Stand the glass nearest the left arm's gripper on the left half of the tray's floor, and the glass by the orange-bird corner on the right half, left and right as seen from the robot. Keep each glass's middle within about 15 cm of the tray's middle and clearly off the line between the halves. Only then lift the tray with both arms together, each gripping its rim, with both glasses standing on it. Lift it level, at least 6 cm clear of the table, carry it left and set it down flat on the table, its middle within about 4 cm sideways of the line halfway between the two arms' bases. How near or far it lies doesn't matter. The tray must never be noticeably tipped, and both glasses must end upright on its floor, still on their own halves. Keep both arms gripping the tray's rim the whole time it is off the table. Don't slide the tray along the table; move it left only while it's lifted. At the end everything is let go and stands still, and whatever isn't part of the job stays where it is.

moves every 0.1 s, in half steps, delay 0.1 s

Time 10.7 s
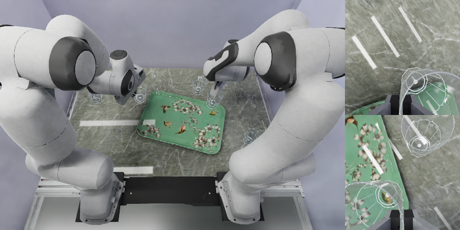C559 R561708406495599489551512585004e572575329 L452709399505600507549491587004e432574321

R462492463505482502496 L548488447504490500497
R458490461505480502496 L552488444505488498497
R457490459505480502496 L552488443505488498497
R450490455505476502496 L560490435503486499497
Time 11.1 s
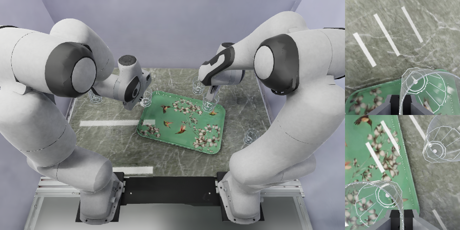C559 R554708401496599488544512589004e571574326 L461709391504600508544491589004e434573318

R464492464505482502496 L545490448503490499497
R462496463505480502496 L549490445503488499497
R460500462505478502496 L552490444505488498497
R454504457505474502496 L562490436505486498497
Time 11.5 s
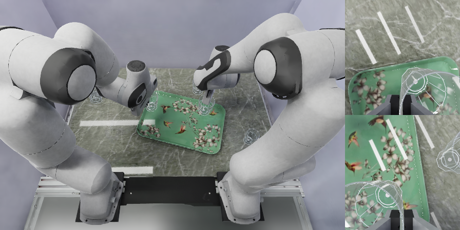C559 R547708396497599488537512592004e569573324 L469709384503600508539491592004e436572315

R465502466505480502496 L545490448503490497497
R471512472505484502496 L548490447503488497497
R481522478505488502496 L551492446503488497497
R482532481504490502496 L559494439503486499497
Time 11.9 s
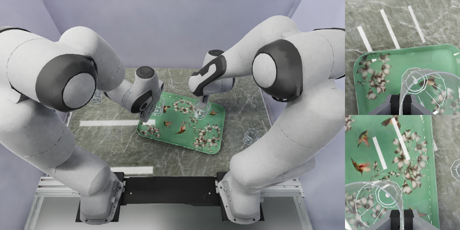C559 R542710391497599489530512595004e568573323 L478709377503600509534491594004e437572312

R486528487504492502496 L546494451503490499497
R490530493504492502496 L540510456503490499497
R492530499504494502496 L527522464503492499497
R496528500 L523532469503492497497
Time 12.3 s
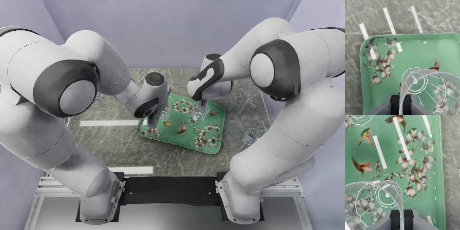C559 R540713390498599489528511595004e567574325 L486709370502600510530490595004e439572312

R496526500 L523536473502494496497
R496520500 L515532481499494497497
R495518502 L509530491
R495514502 L503528497
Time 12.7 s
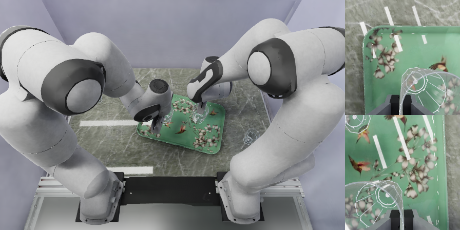C559 R541716389498599489528511595004e566575327 L489713366502600510527490596004e441573314

R495514502 L503528503
R497512503 L505526504
R497516503 L506524505
R497518503 L506524505
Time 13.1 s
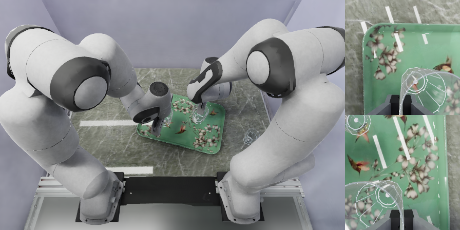C559 R541716389498599489528511595004e566575328 L488716366502600510527490596004e443574316

R497520503 L506522505
R497520503 L506522507
R496516505 L506518507
R496512505 L506512507
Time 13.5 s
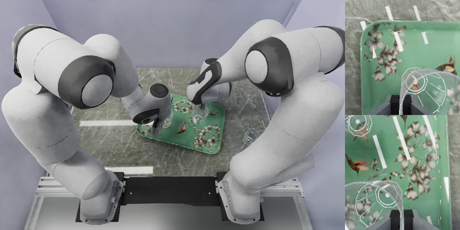C559 R541718389498599489528511595004e566576329 L488719366502600510527490596004e445575318

R496510505 L506508505
R495508506 L506506505
R495508506 L505504504
R496506505 L505504504
